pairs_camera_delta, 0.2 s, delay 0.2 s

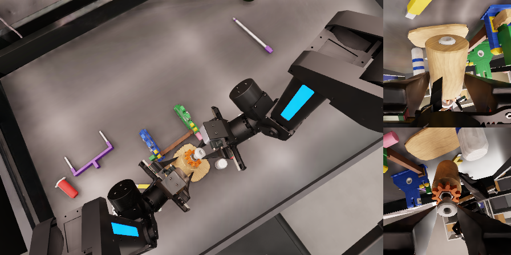R 31 62 630, -74 50 45, 34 85 -40, 29. L -25 109 674, 58 -55 60, -69 -72 0, 56. Camera 767, -1 -19 -98

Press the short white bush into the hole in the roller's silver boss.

R: position x=-1 y=+0 z=+2 rotation rx=+0.7 ry=-0.1 rz=+0.1 grip=-29 | L: position x=+0 y=+0 z=+0 rotation rx=+0.0 ry=+0.0 rz=-0.1 grip=-41
